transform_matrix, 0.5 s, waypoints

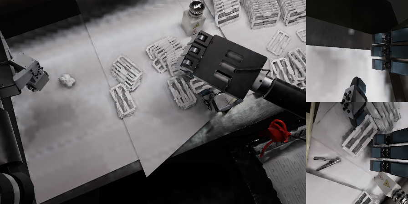R 500 -85 23, 17 -18 -97, -94 -33 -10, 38, tips -108 -62 134, -112 -115 132, -81 -125 130, -58 -144 125. L 488 363 119, -9 17 -98, 45 89 12, 43, tips -109 64 133, -109 113 132, -84 131 132, -61 150 125. Camera 288 57 547, 29 -1 -96, -2 -100 0
right matrix: 0.304 -0.938 0.167 0.500 -0.926 -0.332 -0.178 -0.085 0.223 -0.101 -0.970 0.023; gripper: 0.038; thumb: -0.108 -0.062 0.134; index: -0.112 -0.115 0.132; middle: -0.081 -0.125 0.130; ring: -0.058 -0.144 0.125
left matrix: -0.891 0.445 -0.086 0.488 0.427 0.888 0.173 0.363 0.153 0.117 -0.981 0.119; gripper: 0.043; thumb: -0.109 0.064 0.133; index: -0.109 0.113 0.132; middle: -0.084 0.131 0.132; ring: -0.061 0.150 0.125

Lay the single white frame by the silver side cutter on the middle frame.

right matrix: 0.304 -0.938 0.167 0.501 -0.927 -0.332 -0.176 -0.084 0.221 -0.101 -0.970 0.022; gripper: 0.053; thumb: -0.108 -0.061 0.134; index: -0.119 -0.124 0.134; middle: -0.091 -0.139 0.135; ring: -0.068 -0.158 0.128
left matrix: -0.890 0.447 -0.087 0.488 0.428 0.887 0.174 0.363 0.154 0.118 -0.981 0.120; gripper: 0.042; thumb: -0.109 0.063 0.133; index: -0.109 0.114 0.132
